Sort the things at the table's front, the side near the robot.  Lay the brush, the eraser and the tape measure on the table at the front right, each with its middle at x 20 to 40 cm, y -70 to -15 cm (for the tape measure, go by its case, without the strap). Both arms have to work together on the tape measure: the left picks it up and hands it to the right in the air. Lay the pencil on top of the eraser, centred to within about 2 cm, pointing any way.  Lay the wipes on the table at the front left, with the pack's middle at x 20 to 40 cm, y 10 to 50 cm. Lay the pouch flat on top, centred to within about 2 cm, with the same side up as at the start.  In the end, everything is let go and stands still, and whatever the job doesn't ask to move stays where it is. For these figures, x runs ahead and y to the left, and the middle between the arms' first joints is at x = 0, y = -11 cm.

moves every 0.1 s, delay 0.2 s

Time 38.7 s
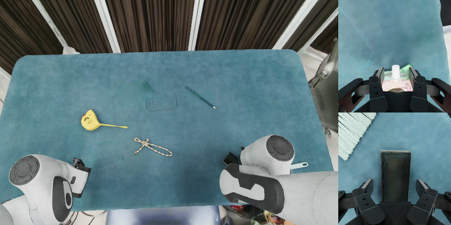C570 R571718275499600500433499426074e570560217 L419714261500600499476499403044e439556208

R492450517500500500462 L500459508501503500540
R483445533500500500462 L500450516501506499540
R473453554500500499465 L500458537499515497539
R468465568499500498481 L501470554498523494528
R466481576499501497500 L502484567496528492516
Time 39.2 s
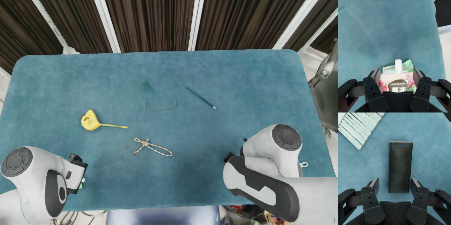C570 R568706282497600500434498425047e571557210 L418706264501600497474497403064e442554202

R466494581498501497500 L503497574495529490500
R467507584497501496500 L503507578494529489500
R468514587497501496500 L504512581493529488500
R468520588497501496500 L505516582493530488500
R468521589497501496500 L505517583493530487500
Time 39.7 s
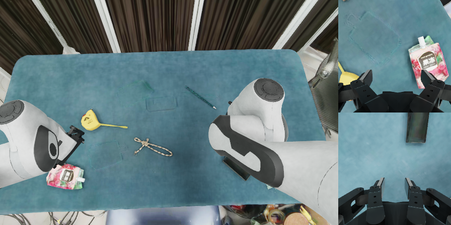C570 R555696310496600502434498425036e567561218 L416697287505599490444494418085e440557210

R469524586497501496500 L505519580494529487500
R470524584498502495500 L504520577495527488500
R477522570499502495500 L503519566496523489500
R483520557499502495500 L502517556497520491500
R492512536499502496500 L502510537498514493500
